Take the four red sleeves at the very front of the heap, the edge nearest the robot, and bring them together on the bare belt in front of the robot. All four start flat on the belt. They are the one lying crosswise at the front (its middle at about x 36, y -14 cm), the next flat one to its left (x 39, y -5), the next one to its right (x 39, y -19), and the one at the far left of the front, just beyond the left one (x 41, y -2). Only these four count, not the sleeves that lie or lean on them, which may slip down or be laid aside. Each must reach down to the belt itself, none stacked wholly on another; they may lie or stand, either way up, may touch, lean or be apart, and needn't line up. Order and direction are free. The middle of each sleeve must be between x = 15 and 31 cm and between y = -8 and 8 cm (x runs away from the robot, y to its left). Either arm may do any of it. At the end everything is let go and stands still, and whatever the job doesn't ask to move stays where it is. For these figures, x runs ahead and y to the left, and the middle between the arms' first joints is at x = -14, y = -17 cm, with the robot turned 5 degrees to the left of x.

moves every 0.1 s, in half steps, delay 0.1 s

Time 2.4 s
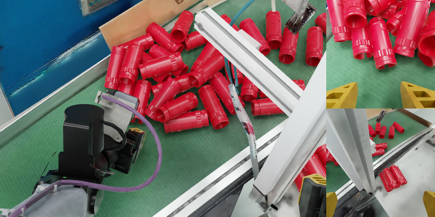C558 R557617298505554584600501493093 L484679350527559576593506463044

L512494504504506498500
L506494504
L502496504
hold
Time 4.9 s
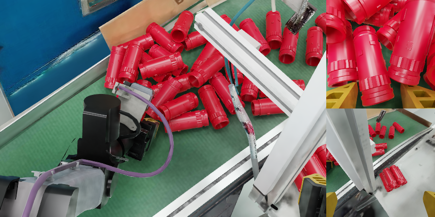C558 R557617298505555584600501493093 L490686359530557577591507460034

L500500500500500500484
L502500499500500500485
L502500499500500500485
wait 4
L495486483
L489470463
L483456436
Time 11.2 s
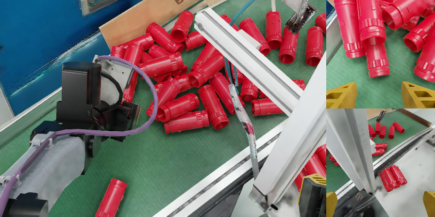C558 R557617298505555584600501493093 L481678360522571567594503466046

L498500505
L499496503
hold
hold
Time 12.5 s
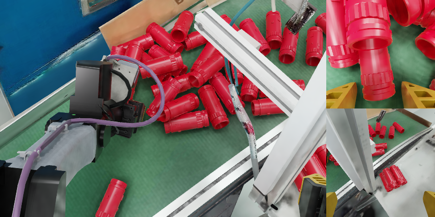C558 R557617298505555584600501493093 L482687366521574564594502467046

L504490516508502499500
L502488514508502499500
L502490514508500499500
L501492513508500499500
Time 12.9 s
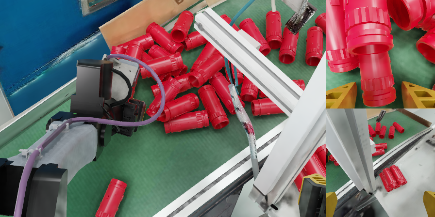C558 R557617298505555584600501493093 L483686367521573565594502467046

L500494511506500500500
L500496506
hold
hold
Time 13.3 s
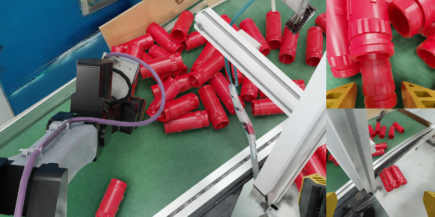C558 R557617298505555584600501493093 L483685368521571567594503467046

hold
L499502498500500500472
L499502498498500501472
L499504498498500501486
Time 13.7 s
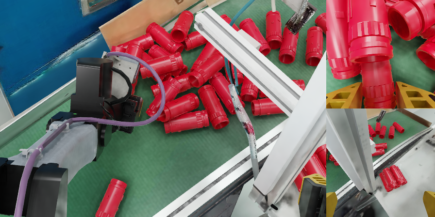C558 R557617298505555584600501493093 L483685368521571567594503467032

L499502498498500501487
L499502498498500501487
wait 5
L503502492500512500490
L507502486500524500490
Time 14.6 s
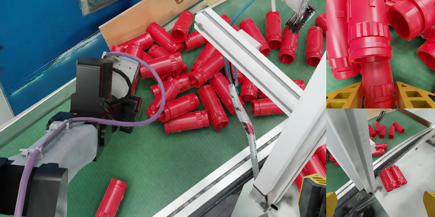C558 R557617298505555584600501493093 L483685368521571567594503467032

L513502480500536500490
L519502473497546499490
L515498462497548499490
L514496449497550497490
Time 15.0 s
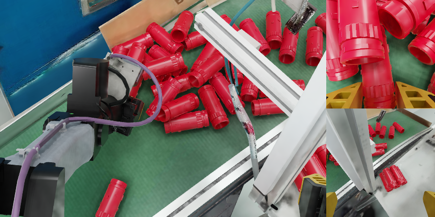C558 R557617298505555584600501493093 L484685367530571564589505454031

L508484430497544497490
L501470411494538496490
L480464387491528495490
L461458378491520495490
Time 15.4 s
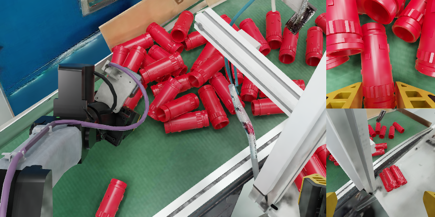C558 R557617298505555584600501493093 L483686360538572558581504442031

L433442376493506494490
L416428377493496494490
L419442369493490494490
L432466359495488493490
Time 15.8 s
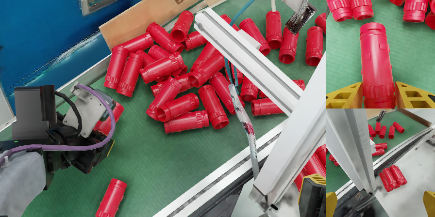C558 R557617298505555584600501493093 L470679344537574556583501444031

L457514351495492493490
L474546355497494493490
L487566389504498494490
L492566428514500497490
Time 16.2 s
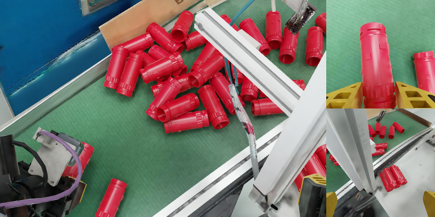C558 R557617298505555584600501493093 L460683321532578554588497453031

L496544469521502498490
L499524492523504499490
L502506504519506499490
L505500502514506498490
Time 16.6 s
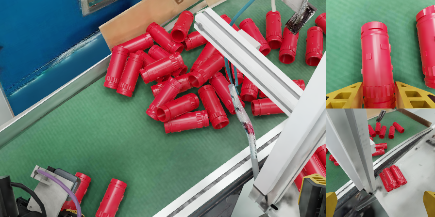C558 R557617298505555584600501493093 L459693314530576557589498455031

L507496497510506498490
L510496492507506497490
L511500489505506496490
L512500487505506496490
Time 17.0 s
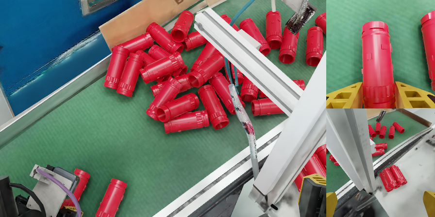C558 R557617298505555584600501493093 L458692315530575559589500455030

L511498489505506496490
L507494495505504496490
L503494497
L502494499
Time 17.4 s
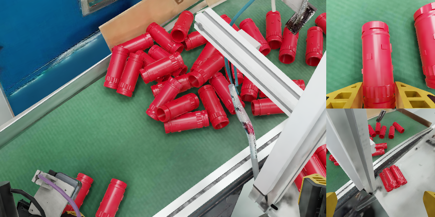C558 R557617298505555584600501493093 L460693314533573559588499453030

L501494502
L499494503
L499494503
L499496503
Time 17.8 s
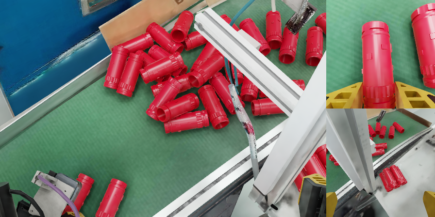C558 R557617298505555584600501493093 L460693314533573560588499452030

L498498501
hold
hold
L498500501498498501514
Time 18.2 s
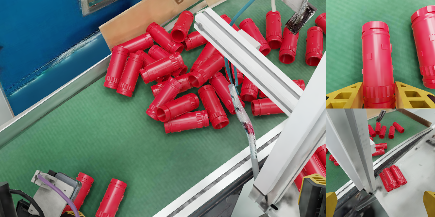C558 R557617298505555584600501493093 L460693314533573560588499452030

L498500501498498501513
L498500501498498501509
hold
hold
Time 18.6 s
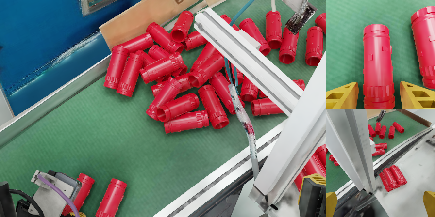C558 R557617298505555584600501493093 L460692314533573560588499452042

hold
L498478496499500503500
L497454493
L519432503501512513500
L542422513501522523500
L575440526499540535500
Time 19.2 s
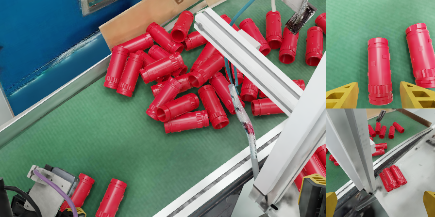C558 R557617298505555584600501493093 L462681316532571563586506449042

L597460527498550544500
L602478532497554551500
L597486538498554555500
L595500548499552556500
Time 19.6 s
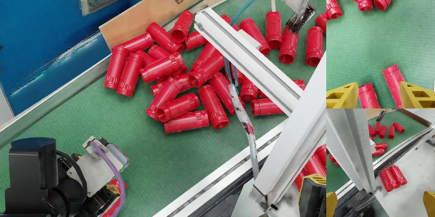C558 R557617298505555584600501493093 L481671323536574557564525427042

L591508554499550556500
L590520563500548554500
L589528570504546552500
L586536573505542550500
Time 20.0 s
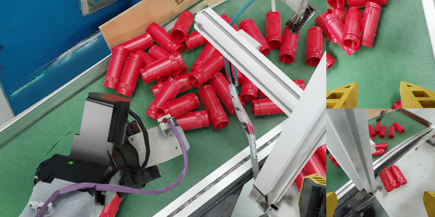C558 R557617298505555584600501493093 L499669334534579552534541415042

L585542576504540548500
L573542568502536542500
L560540558502532538500
L538540536498524533500
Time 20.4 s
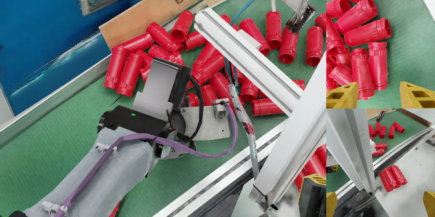C558 R557617298505555584600501493093 L514671347530581550510550414042

L527540524496518528500
L512538508494510522500
L502538499493506516500
L498538494493504514500
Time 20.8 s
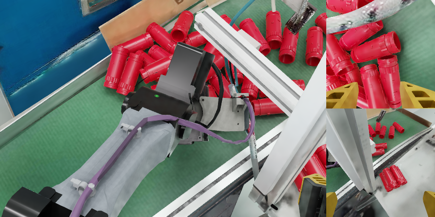C558 R557617298505555584600501493093 L517671350528582550501552414042

L498536496492502512500
L498536496492502512500
L500536496494502511500
L500532496495502509500
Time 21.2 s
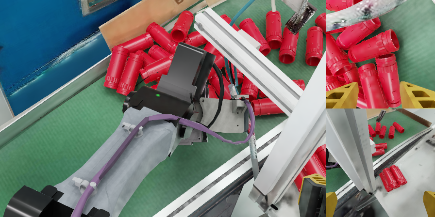C558 R557617298505555584600501493093 L517672350526583549499551414042

L500520496496502506500
L499508498
hold
hold
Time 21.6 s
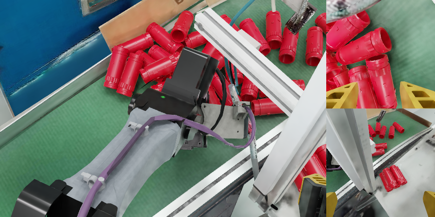C558 R557617298505555584600501493093 L516676349524585546496549413042

L502498504
hold
hold
hold
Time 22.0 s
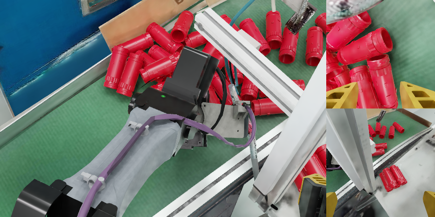C558 R557617298505555584600501493093 L517676350524585547496549413042

hold
L503504503
L506508504
L509514505
L509514507
L513512510
L513504512
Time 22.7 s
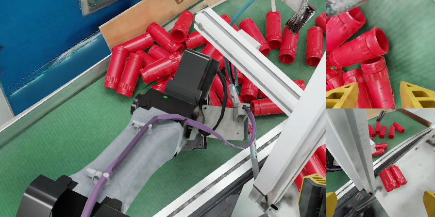C558 R557617298505555584600501493093 L517679350523587545495547412042

L513502516505498496500
L512502519505498496500
L511504521507498495500
L512508519507498495500
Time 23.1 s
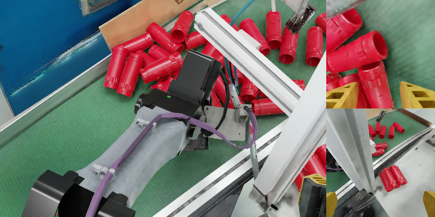C558 R557617298505555584600501493093 L518681350523587544495546411042

L511504517507498495500
L512504519507498495500
L513504521507498495500
L513506523505498496500
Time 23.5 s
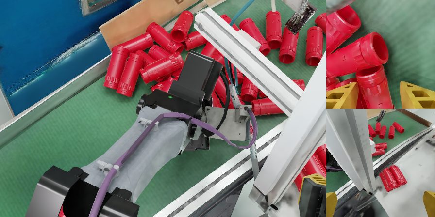C558 R557617298505555584600501493093 L518683352523587545495547412042

L513508521505498496500
L511508517505498496500
L509504511505498496500
L508500510
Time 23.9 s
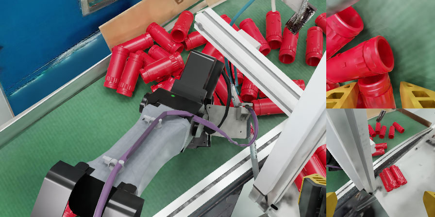C558 R557617298505555584600501493093 L519684354523586545495547412042

L507498508
L507498508
L507498508
L507498508
L507498506
L504500505
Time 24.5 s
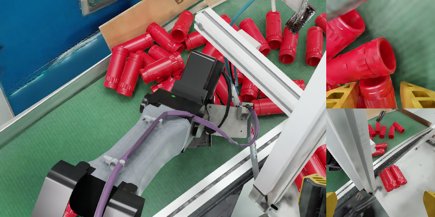C558 R557617298505555584600501493093 L520684354523586546495548412042

L503500503
hold
hold
L499504498
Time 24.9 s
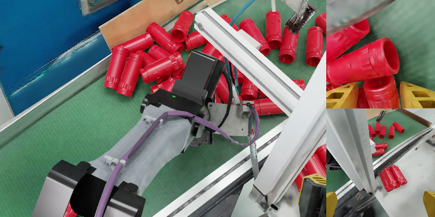C558 R557617298505555584600501493093 L520684355524585547497549413042

L499504498
L499504498
L498504496
L498504496
L498504496
L499502498
L498504496
L499502498
L499504498
L499502498
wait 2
L499502498
L499502498498500501475
L499502498498500501475
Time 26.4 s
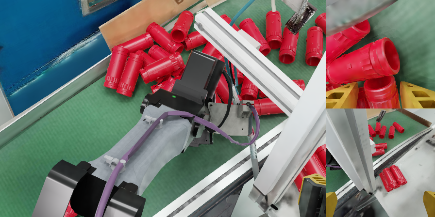C558 R557617298505555584600501493093 L520684355524585547497549413036

L499502498498500501483
L499502498498500501483
L499502498498500501483
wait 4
L501484482500494500490
L502468467499486498490
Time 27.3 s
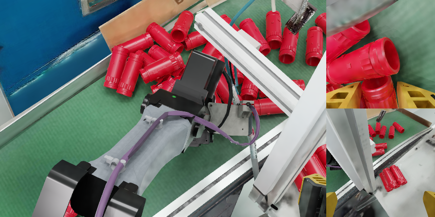C558 R557617298505555584600501493093 L520684355524585547497549413036

L498466447499474498490
L492462428500466496490
L453450437497454493490
L415434461495442489490
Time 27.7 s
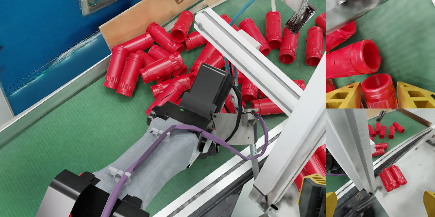C558 R557617298505555584600501493093 L521684347519586547506547412035

L382422485495432487490
L359412499495426489490
L349428505492426486490
L352450502490430485490
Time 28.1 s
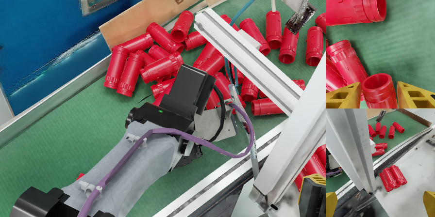C558 R557617298505555584600501493093 L507680344510589545534539415035

L362476506488438481490
L373490512487446477490
L386500518485454474490
L399512522484458472490
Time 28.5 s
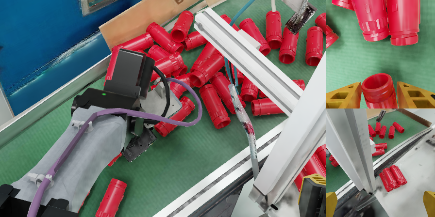C558 R557617298505555584600501493093 L484680347502592539563529428035

L425526522488470477490
L446536515490480480490
L469528508497490486490
L483518511502494488490
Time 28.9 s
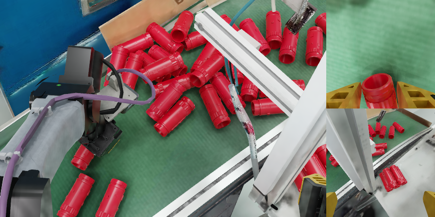C558 R557617298505555584600501493093 L470687349504595531577517438035

L493498514505496491490
L496498512506498493490
L497498514507498495490
L497498514507498495490
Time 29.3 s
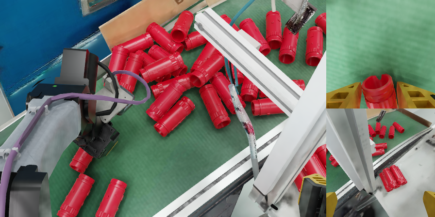C558 R557617298505555584600501493093 L470689349505595530578515439035

L497498514507498495490
L496498512507498495490
L496498512507500495490
L498498512507500497490
L498498505
hold
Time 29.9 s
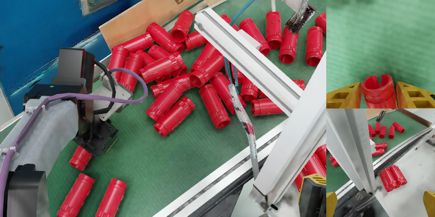C558 R557617298505555584600501493093 L470688350507595532579514440035

hold
hold
L498498501501500502514
L498498501501500502508
L498498501501500502505
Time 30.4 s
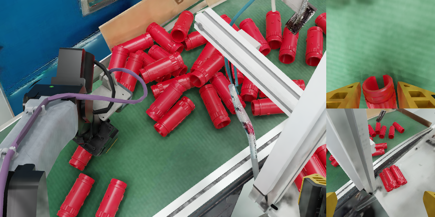C558 R557617298505555584600501493093 L470689351507594533579515440045

L498498494
L499498492
L499498492
L498496494
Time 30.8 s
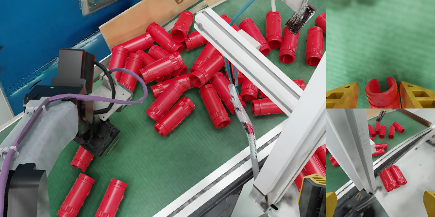C558 R557617298505555584600501493093 L470689351507594533579515440042

L500470494
L501444491499498503500
L520414490498488494500
L541380494501476487500
L576374502505460470500
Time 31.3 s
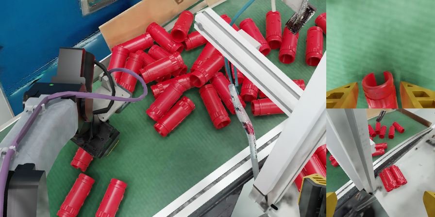C558 R557617298505555584600501493093 L470686350507595529582511444042

L610384499505450455500
L630408495503444443500
L635424497500440437500
L636440505504440436500
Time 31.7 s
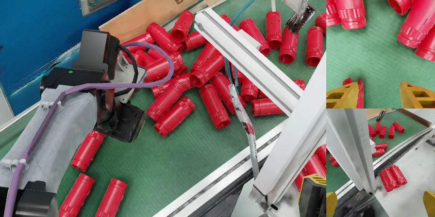C558 R557617298505555584600501493093 L487676349519593532593493465042

L640448516510440435500
L640462521514444438500
L639468528516446439500
L622466535517452446500
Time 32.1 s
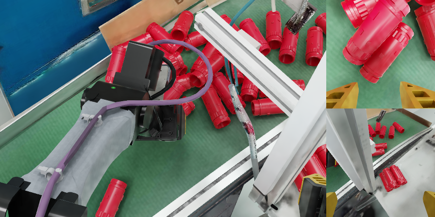C558 R557617298505555584600501493093 L505677349530588537596473489042

L606466539519458451500
L579470539517466463500
L557480533513474473500
L533488528510482483500
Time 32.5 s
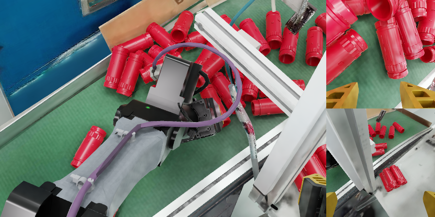C558 R557617298505555584600501493093 L520675351540579548588453503042

L517494521507488491500
L510496515507492495500
L508498514506494500500
L507498512506496500500
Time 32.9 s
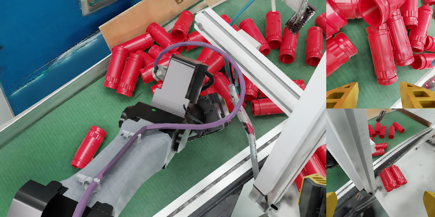C558 R557617298505555584600501493093 L523674353541576550585448508042

L506498510507498501500
L507498508506498500500
L507498506
L503500503
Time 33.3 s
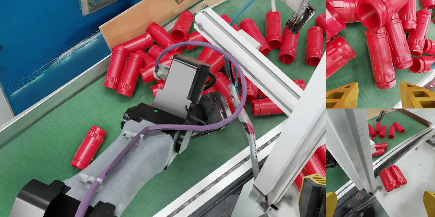C558 R557617298505555584600501493093 L523674354541575553585448508042

hold
hold
hold
hold
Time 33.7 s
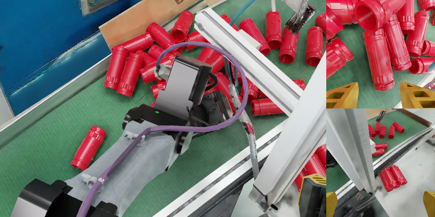C558 R557617298505555584600501493093 L524674354541574554585448507042

L502504504
L507508506
L507512508
L511508511
L515500516
L516494517
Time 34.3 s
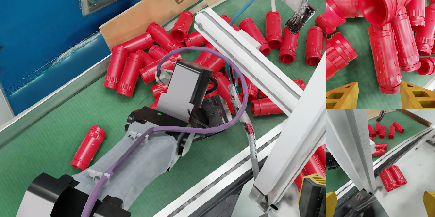C558 R557617298505555584600501493093 L524679354540576552586449509042

L519490520
L520488522506500498500
L517492521
L516498519
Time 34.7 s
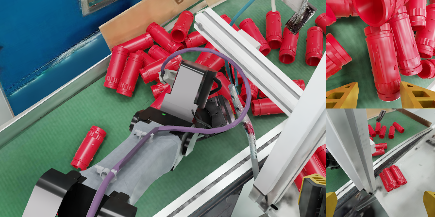C558 R557617298505555584600501493093 L526679356540575553585448508042

L510500515
L510506513
L507508512
L510502515
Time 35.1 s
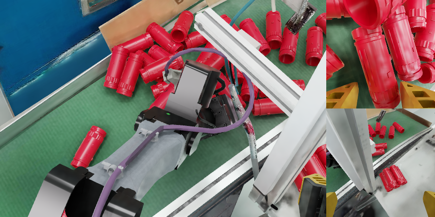C558 R557617298505555584600501493093 L528681357541574553585448508042

L510504515
L510504513
L506504510
L505504507
